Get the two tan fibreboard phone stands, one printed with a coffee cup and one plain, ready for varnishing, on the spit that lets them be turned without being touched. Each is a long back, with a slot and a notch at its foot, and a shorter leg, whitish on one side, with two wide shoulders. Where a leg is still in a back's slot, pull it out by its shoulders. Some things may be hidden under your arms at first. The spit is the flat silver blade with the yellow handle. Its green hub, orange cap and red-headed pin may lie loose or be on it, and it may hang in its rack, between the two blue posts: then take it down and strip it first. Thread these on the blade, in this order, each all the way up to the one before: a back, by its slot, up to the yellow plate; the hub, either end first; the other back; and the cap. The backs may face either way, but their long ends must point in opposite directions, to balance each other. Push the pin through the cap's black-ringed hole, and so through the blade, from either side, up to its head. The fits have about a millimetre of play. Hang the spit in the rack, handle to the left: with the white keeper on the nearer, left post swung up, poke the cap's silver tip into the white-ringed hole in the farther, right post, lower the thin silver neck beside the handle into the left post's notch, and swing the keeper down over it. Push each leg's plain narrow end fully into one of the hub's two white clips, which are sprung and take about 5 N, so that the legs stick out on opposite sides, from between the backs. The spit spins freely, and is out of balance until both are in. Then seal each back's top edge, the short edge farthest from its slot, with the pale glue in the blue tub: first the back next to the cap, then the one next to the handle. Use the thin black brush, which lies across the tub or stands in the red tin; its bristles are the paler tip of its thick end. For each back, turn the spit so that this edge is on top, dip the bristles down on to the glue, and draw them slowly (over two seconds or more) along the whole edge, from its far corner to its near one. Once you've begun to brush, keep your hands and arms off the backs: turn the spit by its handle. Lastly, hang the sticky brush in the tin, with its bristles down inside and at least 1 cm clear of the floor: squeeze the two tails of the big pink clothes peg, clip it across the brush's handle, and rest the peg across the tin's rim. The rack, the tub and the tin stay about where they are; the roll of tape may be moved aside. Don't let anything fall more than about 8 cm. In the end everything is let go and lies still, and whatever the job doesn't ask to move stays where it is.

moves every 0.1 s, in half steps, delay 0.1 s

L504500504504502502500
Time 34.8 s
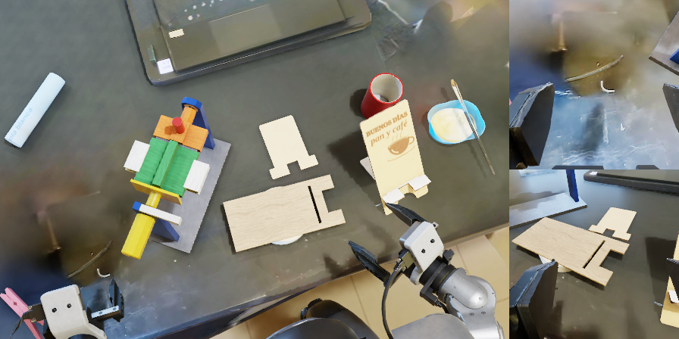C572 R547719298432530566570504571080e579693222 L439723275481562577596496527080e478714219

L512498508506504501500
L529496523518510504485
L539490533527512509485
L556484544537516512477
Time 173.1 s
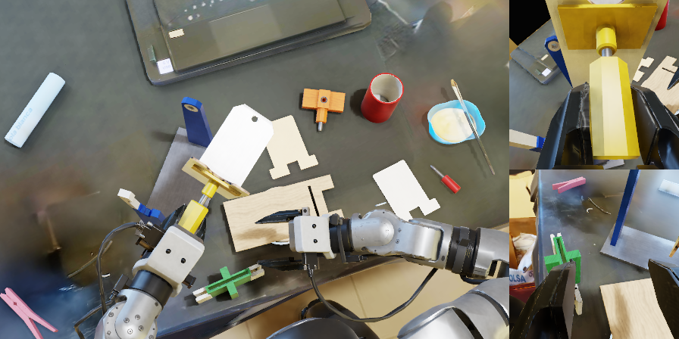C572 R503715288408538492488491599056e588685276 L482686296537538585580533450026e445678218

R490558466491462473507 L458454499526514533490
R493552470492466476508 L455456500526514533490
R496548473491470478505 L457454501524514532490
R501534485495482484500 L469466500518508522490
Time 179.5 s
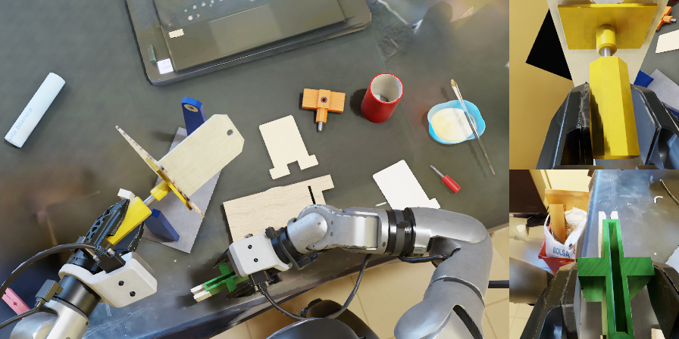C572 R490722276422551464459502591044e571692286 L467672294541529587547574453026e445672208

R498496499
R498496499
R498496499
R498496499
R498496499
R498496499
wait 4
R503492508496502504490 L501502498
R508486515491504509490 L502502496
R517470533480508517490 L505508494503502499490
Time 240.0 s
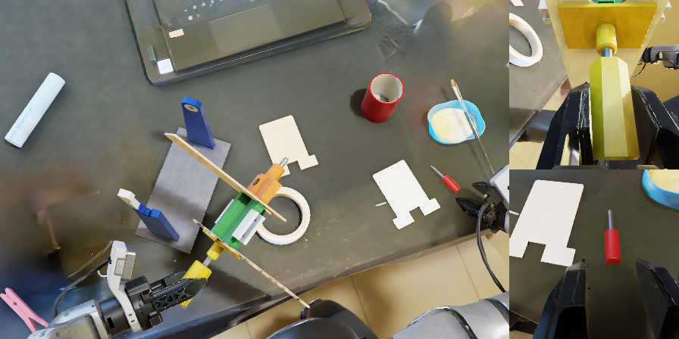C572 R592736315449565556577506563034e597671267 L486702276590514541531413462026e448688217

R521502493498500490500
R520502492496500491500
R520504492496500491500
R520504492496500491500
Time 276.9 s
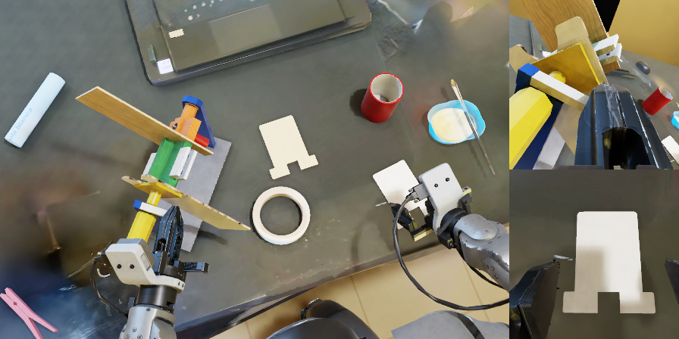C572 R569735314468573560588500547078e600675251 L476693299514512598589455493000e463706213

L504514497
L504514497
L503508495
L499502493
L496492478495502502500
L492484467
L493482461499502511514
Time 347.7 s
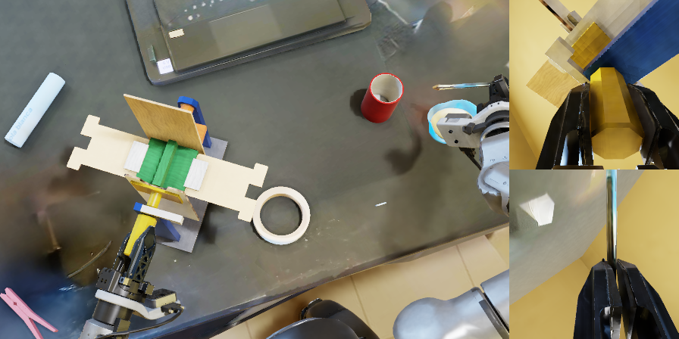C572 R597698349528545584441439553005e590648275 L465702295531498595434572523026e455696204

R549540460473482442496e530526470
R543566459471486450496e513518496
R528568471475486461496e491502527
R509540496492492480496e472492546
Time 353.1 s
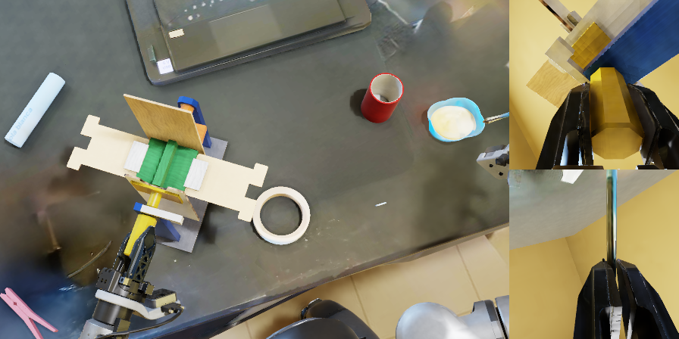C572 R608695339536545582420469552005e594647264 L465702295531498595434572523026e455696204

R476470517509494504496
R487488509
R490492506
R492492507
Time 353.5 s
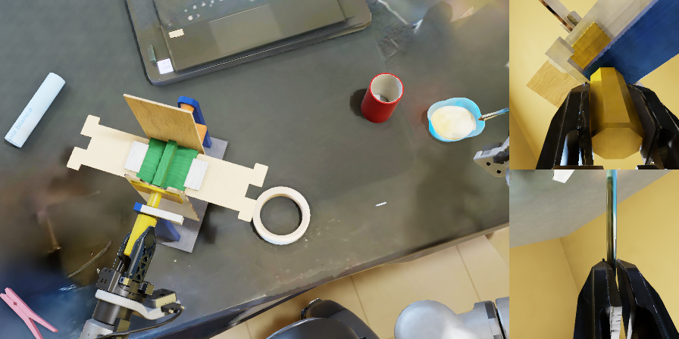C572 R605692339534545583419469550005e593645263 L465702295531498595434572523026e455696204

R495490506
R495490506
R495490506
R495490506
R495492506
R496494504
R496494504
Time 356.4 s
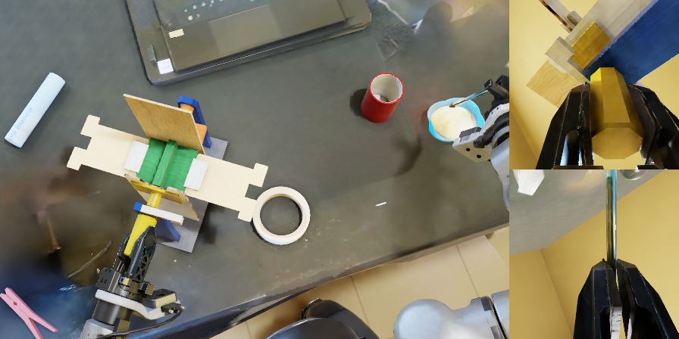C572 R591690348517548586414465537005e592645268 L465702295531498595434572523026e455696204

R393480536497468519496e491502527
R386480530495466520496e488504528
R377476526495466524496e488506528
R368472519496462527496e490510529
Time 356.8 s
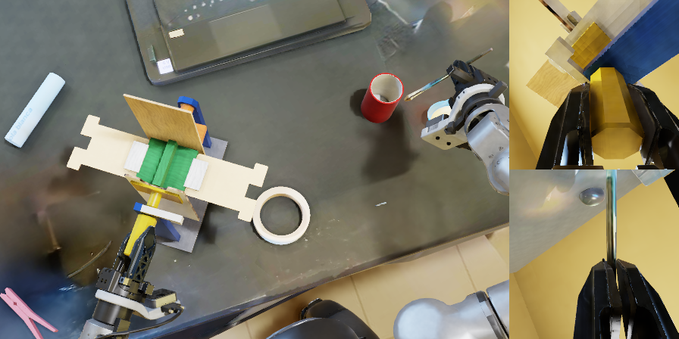C572 R575690352498552585412458524005e590646273 L465702295531498595434572523026e455696204

R368468510494462530496e491512527
R370466500493462532496e490512524
R370460491494462535496e490516524
R377456481493462537496e494518521
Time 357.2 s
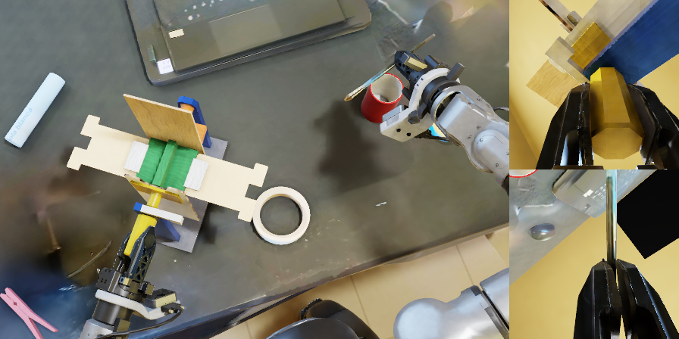C572 R550686353468554578418443506005e588649278 L465702295531498595434572523026e455696204

R384446473494460539496e496522518
R390434470497460541496e498526517
R394410467502462546496e499528515
R403390465505464547496e499526511
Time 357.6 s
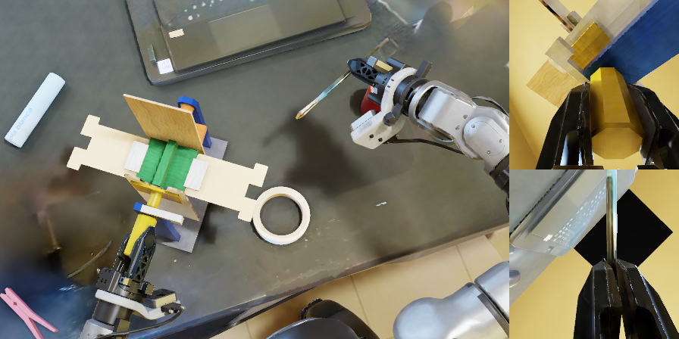C572 R533683348442551564432427496005e587653281 L465702295531498595434572523026e455696204

R423390462506466546496e500522509
R442400460505468543496e501522507
R455406460506470541496e502522505
R466406461507474539496e501520503
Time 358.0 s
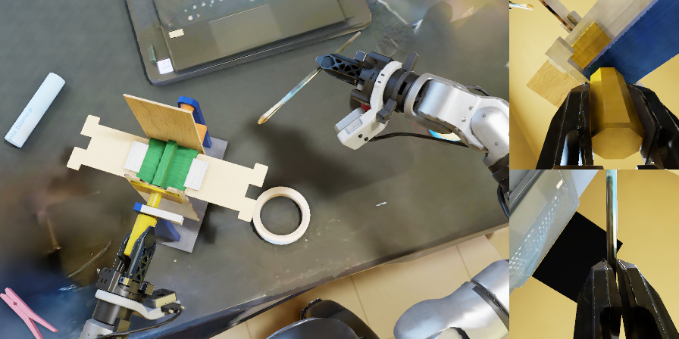C572 R524672343424537554450415487005e588657283 L465702295531498595434572523026e455696204

R479412462507476535496e502518501
R487418464506480532496e503516499
R494428468506482528496e503512499
R496440471506486523496e503510499
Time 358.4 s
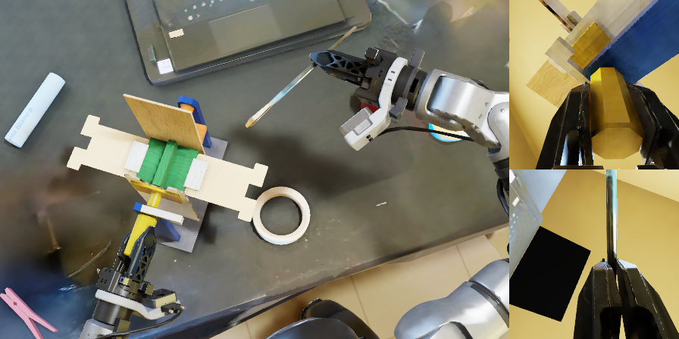C572 R521660338412519544470407480005e588661283 L465702295531498595434572523026e455696204

R498448477507488517496e503506499
R498460481507492513496e500504500
R497470487504494509496e500500500
R496478489504496506496
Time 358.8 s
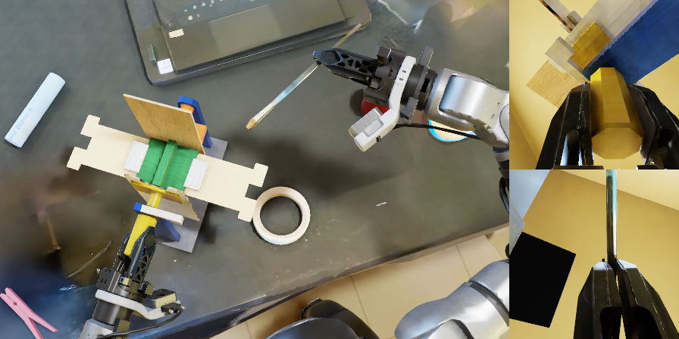C572 R522656336410513542476405478005e588662283 L465702295531498595434572523026e455696204

R494482490503496504496
R494484490503496504496
R496482491503496504496
R496484491503496504496
R494484490503496504496
R494484490503496504496
R496484491503496504496
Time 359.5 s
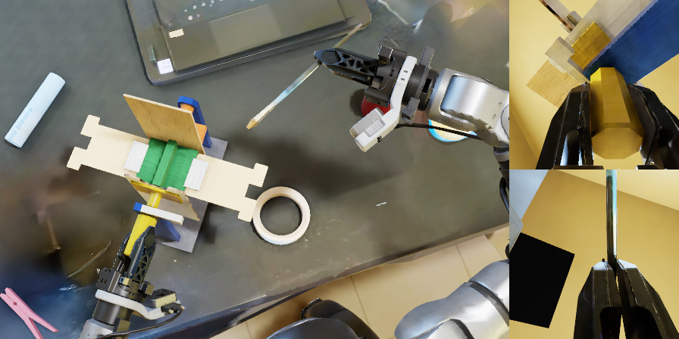C572 R521655336410512541477405478005e588662283 L465702295531498595434572523026e455696204

R495484493
R496484491503496504496
R496484491
R496484491
R496482491503496504496
R496484491503496504496
R494484490503496504496
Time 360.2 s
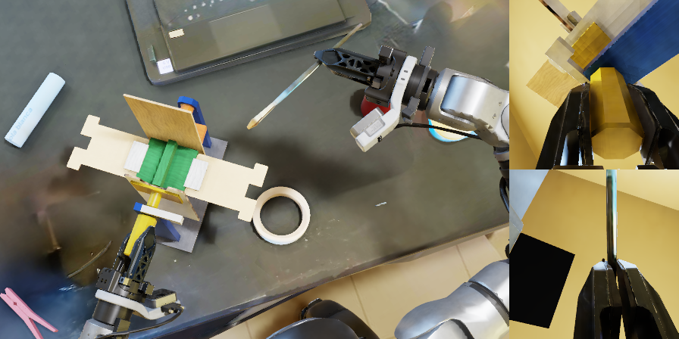C572 R522655336410512541477405478005e588662283 L465702295531498595434572523026e455696204

R494484490503496504496
R493484492
R495484493
R495484493
R496486491
R496486491
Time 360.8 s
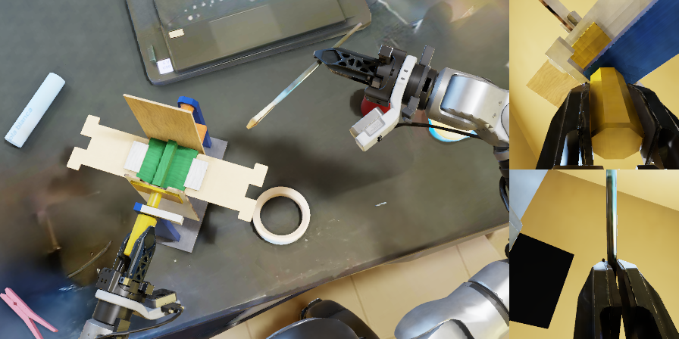C572 R521655336409512541477405478005e588662283 L465702295531498595434572523026e455696204

R496484491
R496482491504498504496
R494482490504496504496
R496482491504498504496
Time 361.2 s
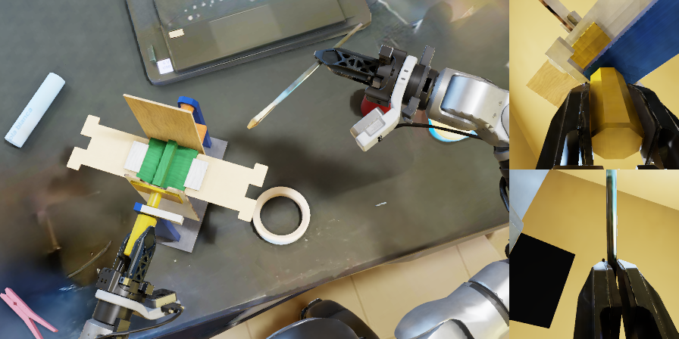C572 R522656336410512541477405478005e588662283 L465702295531498595434572523026e455696204

R494482490
R496484491
R495482493
R495482493
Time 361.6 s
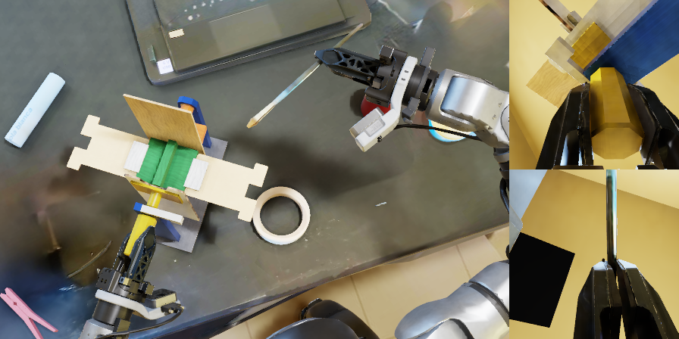C572 R522655336410512541478405478005e589662283 L465702295531498595434572523026e455696204

R495484493
R496486491
R496486491
R487480496
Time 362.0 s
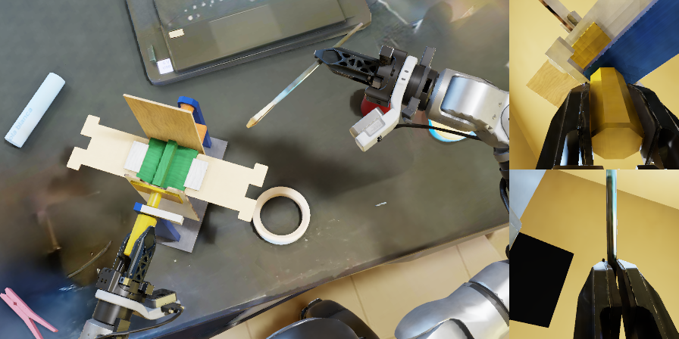C572 R522655336410512541478405478005e588662283 L465702295531498595434572523026e455696204

R477474497
R461468503502496501496
R451472509
R440470512
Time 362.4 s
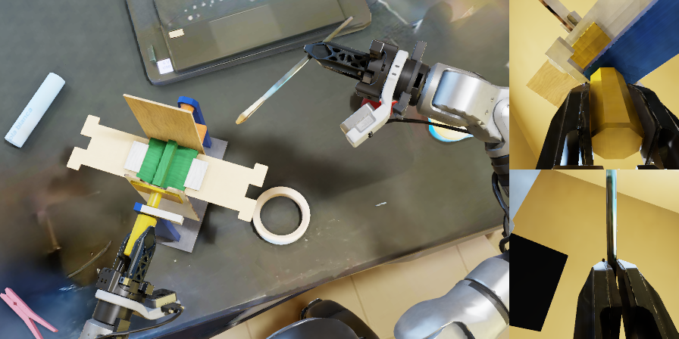C572 R516650336409509539480405475005e584663287 L465702294531498595434572523026e455696204

R440478517
R437484518
R435488519
R433492518
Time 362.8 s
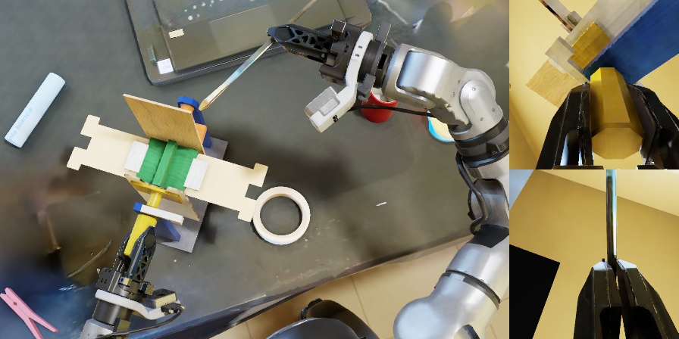C572 R506647339408510539480405477005e577663293 L465702294531498595434572523026e455696204

R431494517
R434496516
R439496514
R455494509
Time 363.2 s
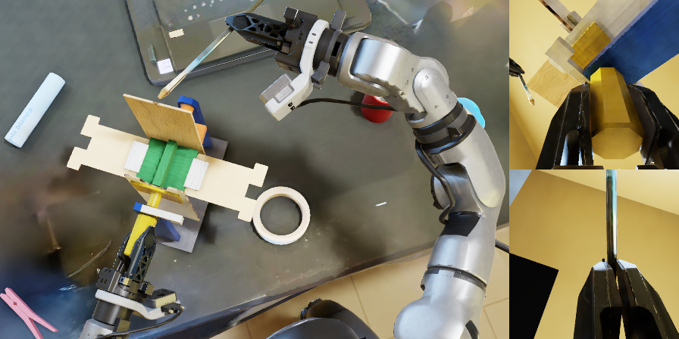C572 R493648344409512540478405478005e566664298 L465702294531498595434572523026e455696204

R463492506
R468490502
R467488499504496502496
R473486496505496503496
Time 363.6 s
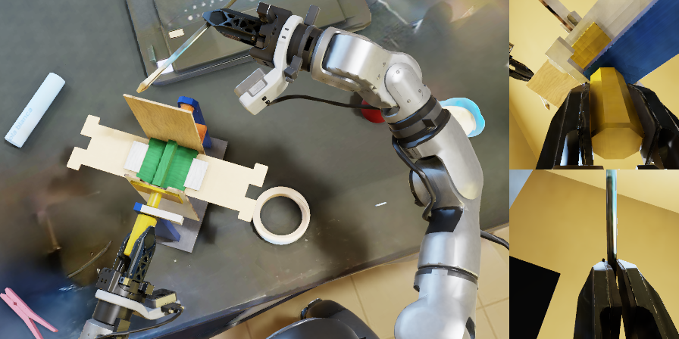C572 R488649346410513541477405479005e561664300 L465702294531498595434572523026e455696204

R476484495505496503496
R482484491506496501496
R482482491505496503496
R480482490505494503496
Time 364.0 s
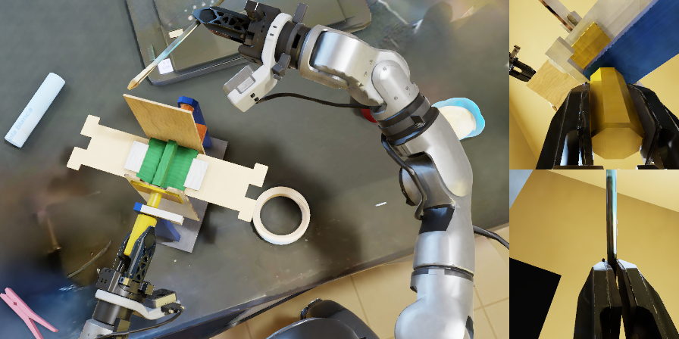C572 R485651347410513541476405479005e558664300 L465702294531498595434572523026e455696204

R477482488505494503496
R481482488505496503496
R486480488505496503496
R490476488505496503496
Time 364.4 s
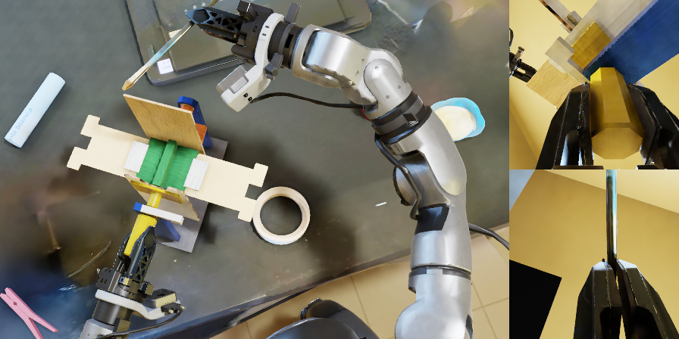C572 R483652348410514541476405479005e556663300 L465702294531498595434572523026e455696204

R491478487505494503496
R490476484507494504496
R490476484507494504496
R490476484505496503496
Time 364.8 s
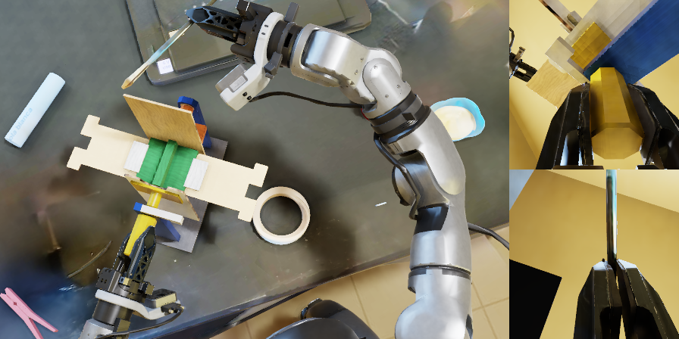C572 R483652348410514541476405479005e556663301 L465702294531498595434572523026e455696204

R492476485505496503496
R492476485504494504496
R492478485504494504496
R492476485504494504496
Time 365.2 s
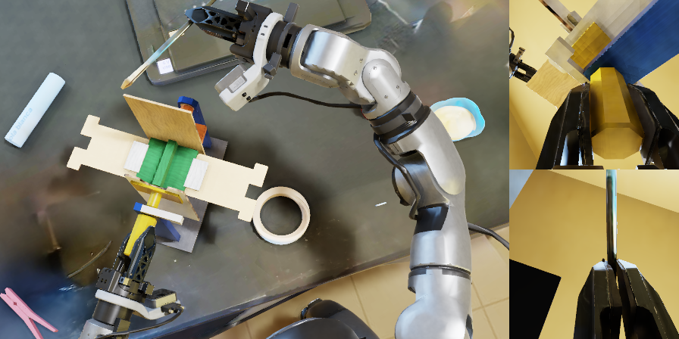C572 R483652348410514541476405479005e556663301 L465702294531498595434572523026e455696204

R492476485504494504496
R492476485504494504496
R492476485504494504496
R490476484504496504496
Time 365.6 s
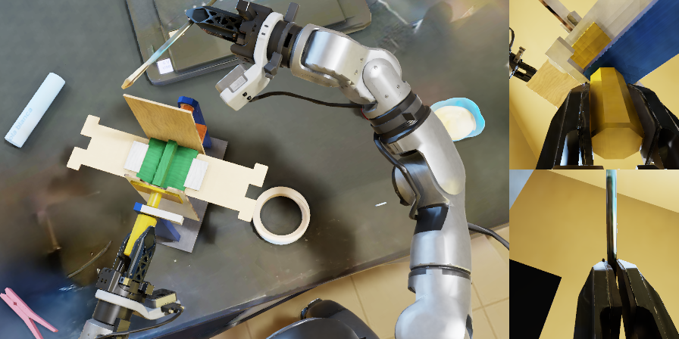C572 R483652348410514541476405479005e556663301 L465702294531498595434572523026e455696204

R490476484504496504496
R493478487504496504496
R494482490
R496484491
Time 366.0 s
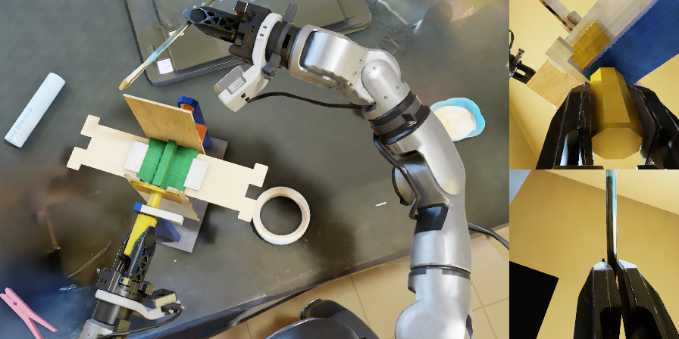C572 R483651347410513541477405478005e556663301 L465702294531498595434572523026e455696204

R494484490
R495482488
R496484491
R496484491
R496484491
R496482491
R496484491
R496484491
R495486488
R495486488
R496486491
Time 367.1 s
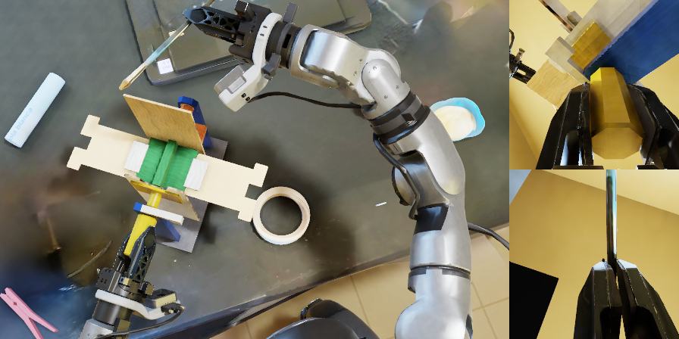C572 R482651347409512540477405478005e556663301 L465702294531498595434572523026e455696204

R496486494
R496486494
R496486491
R496486491
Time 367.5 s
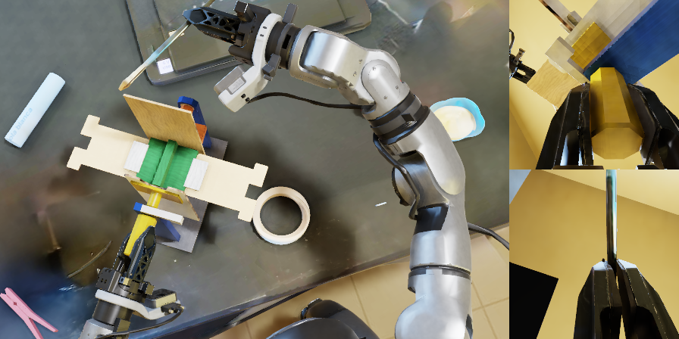C572 R482651347409512540477405478005e556663301 L465702294531498595434572523026e455696204

R496486491
R496486491
R496486491
R496486494
R498488495
R498488495
R498488495
R498488495
R496488494
R498488495
R498488495
R498488495
R498488495
R498488495
R498490495
R498492495
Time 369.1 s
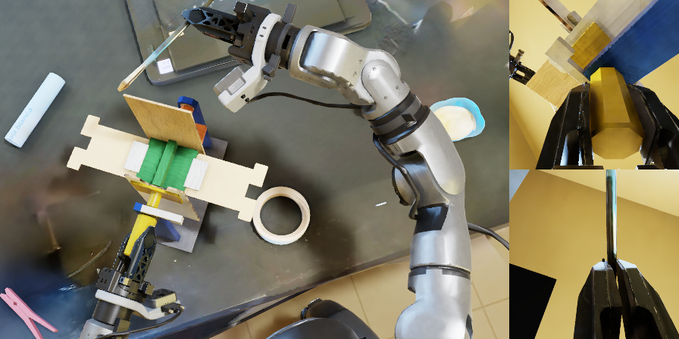C572 R482650346409512540478405477005e556663301 L465702294531498595434572523026e455696204

R499494497
R500496500
hold
hold
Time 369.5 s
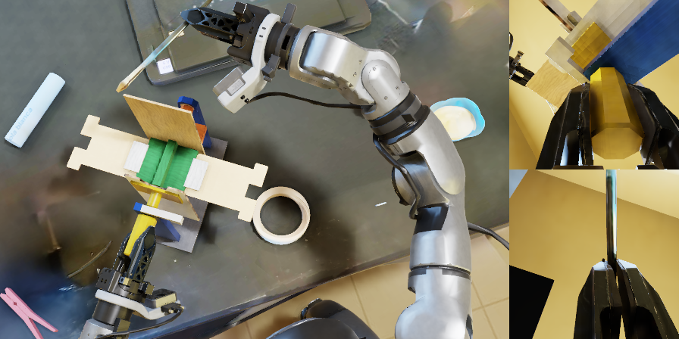C572 R482649346409511539478405476005e556663301 L465702294531498595434572523026e455696204

R500506500
R500514500
R500514500
R501516503
R503516504
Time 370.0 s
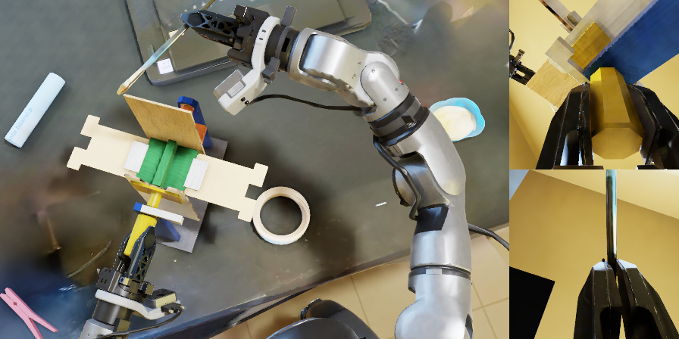C572 R482651346408510539479405476005e556664300 L465702294531498595434572523026e455696204

R502518505
R502516505
R502514505
R502518505
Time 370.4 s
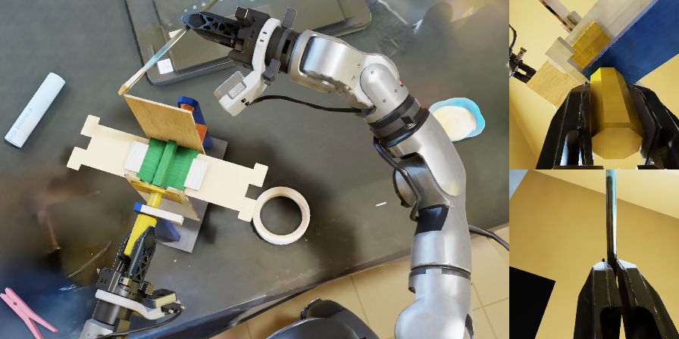C572 R482652346408510539480405476005e556665300 L465702294531498595434572523026e455696204

R500516504
R500516504
R499512502
R500512500
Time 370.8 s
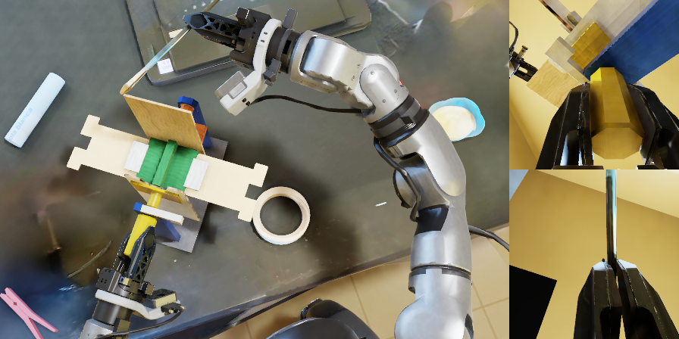C572 R482653347409510539480405476005e556665300 L465702294531498595434572523026e455696204

R500510500
R500510500
R499508502
R499506502
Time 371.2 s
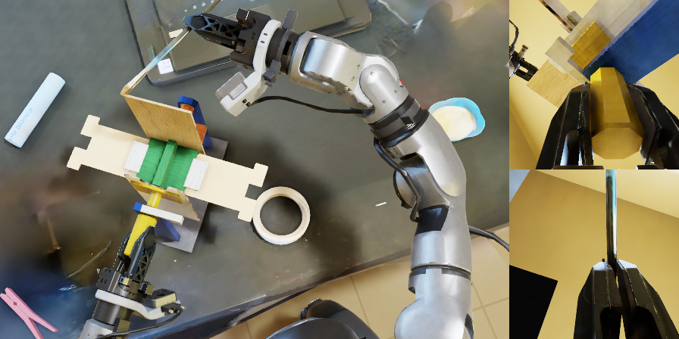C572 R482653347409510539479405476005e556665300 L465702294531498595434572523026e455696204

R499508502
R500508500
R498506499
R498506499
R500506500
